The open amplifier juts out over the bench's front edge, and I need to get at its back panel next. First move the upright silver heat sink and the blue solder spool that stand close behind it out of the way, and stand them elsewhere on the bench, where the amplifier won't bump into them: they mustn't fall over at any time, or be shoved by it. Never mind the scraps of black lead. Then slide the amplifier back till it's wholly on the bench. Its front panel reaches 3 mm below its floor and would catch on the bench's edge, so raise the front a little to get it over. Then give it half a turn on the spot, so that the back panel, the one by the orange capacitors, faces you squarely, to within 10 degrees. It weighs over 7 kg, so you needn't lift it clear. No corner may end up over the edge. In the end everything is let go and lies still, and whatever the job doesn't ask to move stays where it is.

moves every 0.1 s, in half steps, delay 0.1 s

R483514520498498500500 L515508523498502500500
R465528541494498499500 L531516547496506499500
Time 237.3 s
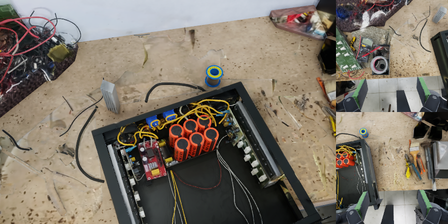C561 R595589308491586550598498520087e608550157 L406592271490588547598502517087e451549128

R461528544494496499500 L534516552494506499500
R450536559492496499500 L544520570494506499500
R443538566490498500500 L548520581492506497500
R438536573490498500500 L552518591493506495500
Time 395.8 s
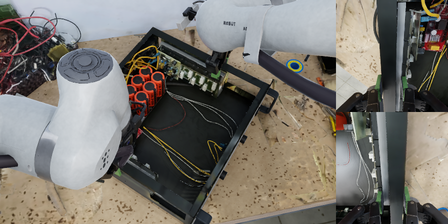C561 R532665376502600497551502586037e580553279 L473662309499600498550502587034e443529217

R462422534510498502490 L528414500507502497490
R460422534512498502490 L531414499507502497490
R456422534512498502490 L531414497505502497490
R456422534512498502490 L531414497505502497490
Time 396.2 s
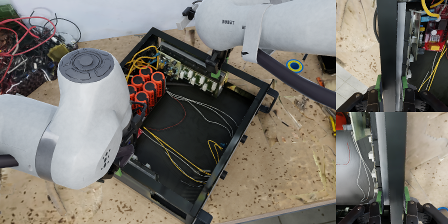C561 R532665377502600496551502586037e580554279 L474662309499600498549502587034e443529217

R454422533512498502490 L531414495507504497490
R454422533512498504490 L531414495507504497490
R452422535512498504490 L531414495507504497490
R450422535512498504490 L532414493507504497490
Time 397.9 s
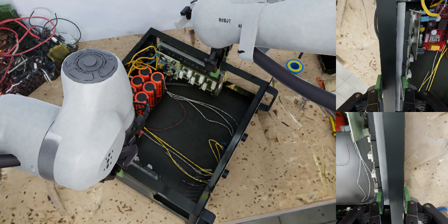C561 R532665377504600495551502586037e579555280 L475662308499600498547503588034e443529217

R436424532513494506490 L540416480507502495490
R436424532513494506490 L540416480507502495490
R436424532513494508490 L540416480507502495490
R434424532513492508490 L540416478507502495490
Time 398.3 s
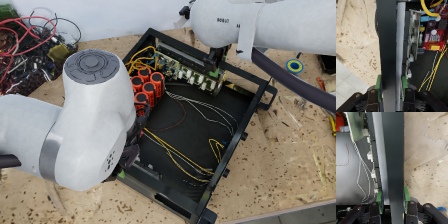C561 R531665378504600495551502586037e579556280 L475662308499600498546503589034e444529217

R434424532513492508490 L542416478507502495490
R434424530513492508490 L542416478507502495490
R434424530513492508490 L542416478507502495490
R432424530513492508490 L540416478509502495490
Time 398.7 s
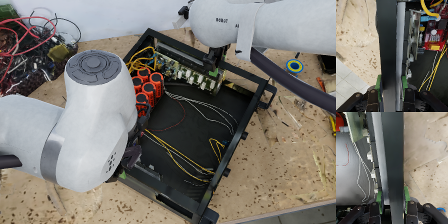C561 R531665378504600496550502587037e578556281 L476662308499600497545503589034e444529217

R432424530513490508490 L542416478509502495490
R432424530513490508490 L542416478509500495490
R433424528513490508490 L540418478509502495490
R433424528513490508490 L540418480509502495490
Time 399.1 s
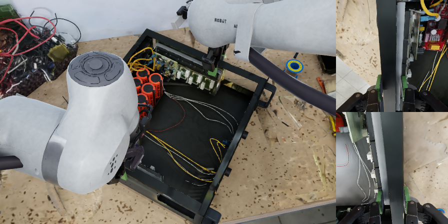C561 R530665378505600496549501587037e578556281 L477662307499600497544503590034e444529216

R500500500500500500490 L500500500500500500490
hold
L493500507
L493500507
R500500500500500500517 L493500507500500500519
R500500500500500500517 L493500507500500500519
R500500500500500500517 L493500507500500500519
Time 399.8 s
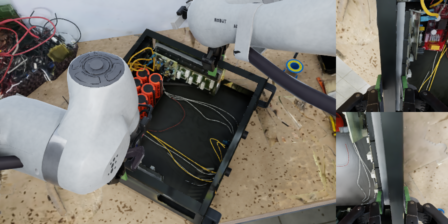C561 R530665378505600496549501587040e578556281 L476662307498600497543503590037e444529216

R498500498500500500510 L496498510502502498514
R491498494 L504496515505506497500
R487498492 L506496515505506497500
R487498492 L508496515505506497500
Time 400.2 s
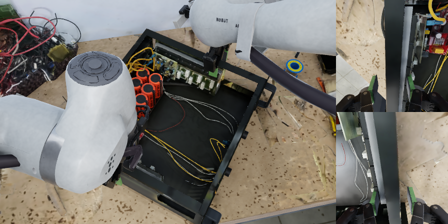C561 R532665379505600497549501587054e578557281 L475662306497600496541505591053e444529216

R491498492 L506496513505506497500
R495498495 L504498511503506496500
R499498496 L503500505
L504502503
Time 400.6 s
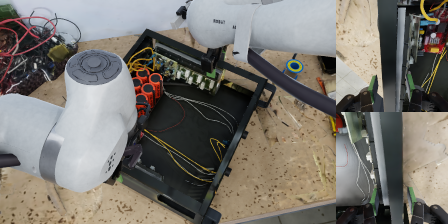C561 R530665379505600497548501587054e578557281 L475661307498600498543503590053e444529216

L504502501
R500500498501498504500 L504504499
R500500500503494507500 L504508499503498496500
R500502500505492509500 L503510496
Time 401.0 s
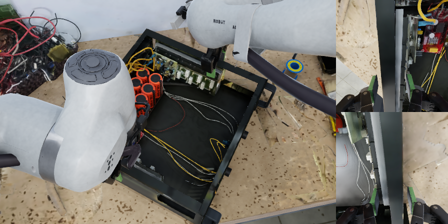C561 R530665379505600497548500587054e578557281 L475661308498600498544502590053e443529216

R503504496504488511500 L501512494503498496500
R505502493503488509500 L502512490
R508500489501490506500 L502510490
R506494489501494504500 L504508490
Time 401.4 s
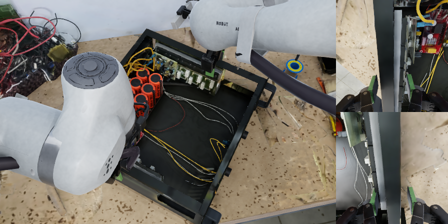C561 R530666380501600499546500589054e579556281 L475662308499600500544501590053e443529216

R504492486502494502500 L503506492
R504492486500494502500 L503506492
R504492486 L503504492
R506494489 L501504494
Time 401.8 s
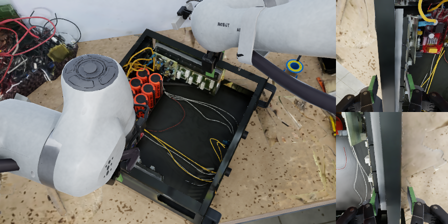C561 R530666380501600500545500589054e579556281 L475662308499600500544501590053e443529216

R505496493
R505498495
hold
hold
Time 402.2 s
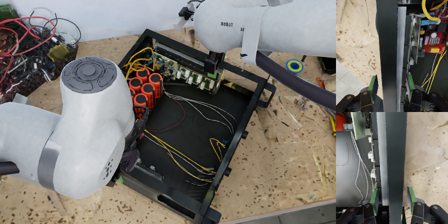C561 R531665379500600500544500590054e580554280 L475663307500600499543501590053e443529216

R498502502
R497502504
R497502504
R497502504
R497502504
R497502504
R497502504
R497502504500500500460 L500498500502500500460
R497502504500500500460 L500498500502500500460
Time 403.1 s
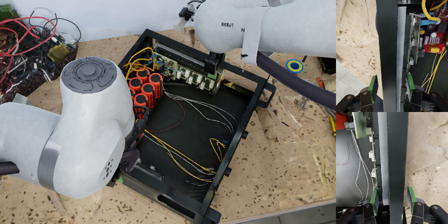C561 R531665378500600499544500590053e580554279 L475663307500600500543500590053e443529216

R497502504500500500460 L500498500500500500460
R497502504502500500463 L500498498500500500463
R497500506502500500463 L500498500500500500465
R499502506502500500463 L500498500500500500465
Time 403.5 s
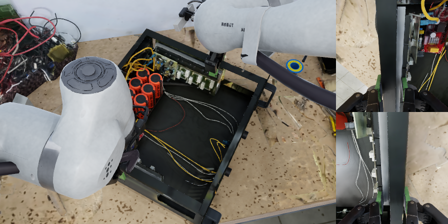C561 R531665378500600499544501590037e580554279 L475663307500600500543500590034e443529216

R499502506 L500498500500500500465
R497502506
R497500506
R499502506
R499502506
R497502506
R497500506
R499500506
R497500506
R497502506
R499502506
R499500506
R497500506
R497502506
R499502506
R497500506
R499500506
R499500506
R497494506 L502490502
R495488507 L503484507502502498490
R494482509 L503476509
R494474511 L504468511
R490468515 L506462511
R487462516 L510454512
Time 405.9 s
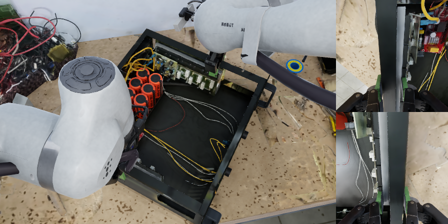C561 R531665378500600499544501590037e580554279 L475663307501600500544500590034e443529216

R485454520504502501490 L512446512504500499490
R480448521 L514440512
R478442525 L518432513
R474434526 L520426513
R471428528 L522418514506500499490
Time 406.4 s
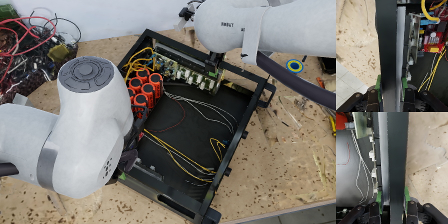C561 R531665378500600499544501590037e580554280 L475663307501600499543500590034e443529216

R467422531 L524410514506502499490
R465422531506502501490 L526410512506502501490
R463422531508500501490 L527412510506502501490
R500500500500500500490 L500500500500500500490
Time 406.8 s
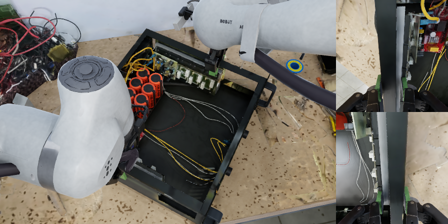C561 R531665378501600498544502590037e580555280 L476663307502600499543500590034e443529216

hold
R510500500 L493500507
R510500500 L493500507
R508500499500500500517 L493500507500500500520
R508500499500500500517 L493500507500500500520
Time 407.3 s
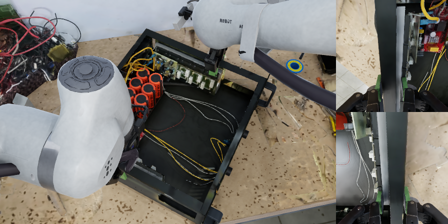C561 R531665379501600497544502590037e580555280 L476663307502600499543500590034e443529216

R508500499500500500517 L493500507500500500520
R511500496498500500510 L493500507500500500513
R514502490 L498504502
R512502490 L500508500
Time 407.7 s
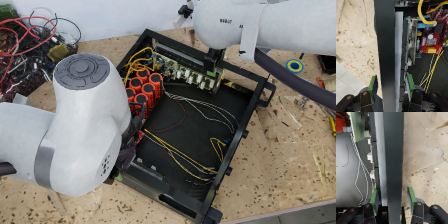C561 R530665380500600499544501590054e580555280 L475662308502600500543499590054e443529216

R510500487 L502508498
R506500489 L502508498
R504498490 L502508498
R501496492 L502508498
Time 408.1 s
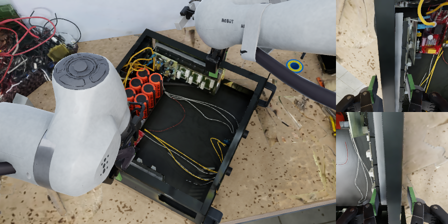C561 R531665379501600498544502590054e580555280 L475662309502600500543499590054e443529216

R501496496 L502508498
R501494496 L502508498
R500496500504500501500 L507506495500500502500
R499498504506498501500 L509502493501498504500
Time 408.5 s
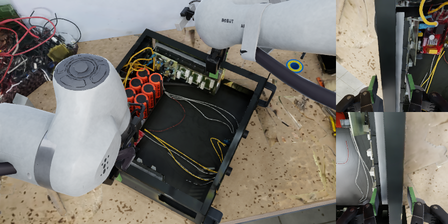C561 R532666379501600497544502590054e580555280 L475662308502600500543500590054e443529216

R499498504506498501500 L509500495
R500498502506498501500 L505498497
hold
R502496502 L494498499
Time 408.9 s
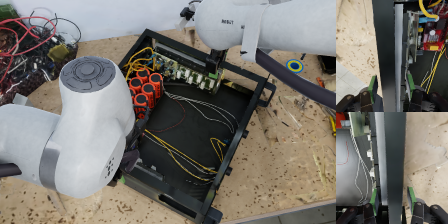C561 R531666379500600498543502590054e580555280 L477663307502600499545500589054e443529217

R504496501 L494498501501496504500
R504496501 L494498499
R504498501 L496498499
L496498499
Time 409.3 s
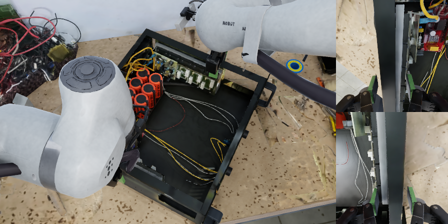C561 R531665379500600499543501590054e580554280 L476663307501600499543500590054e444529217

L496498499
R502502502 L496498499
R501502504
R499502504
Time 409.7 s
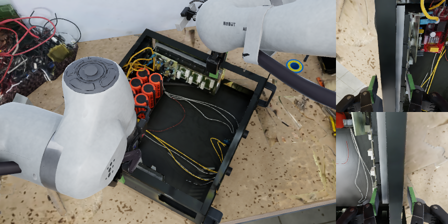C561 R532665379500600500543500590054e580554279 L476663308500600500543500590054e444529217

hold
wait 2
R499502504500500500460 L500498498500500500460
R499502504500500500460 L500498498500500500460
R499502504500500500460 L500498498500500500460
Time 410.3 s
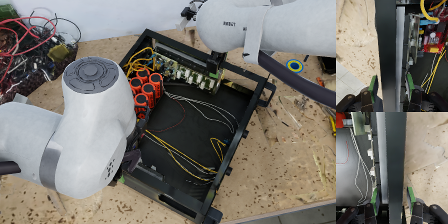C561 R532665378500600499543501590044e580554279 L476663308500600500543500590044e444529217

R501502506502500500463 L500498498500500500463
R501502506502500500463 L498496498500500500465
R501502506502500500463 L498496498500500500465
R501502506 L498496498500500500465
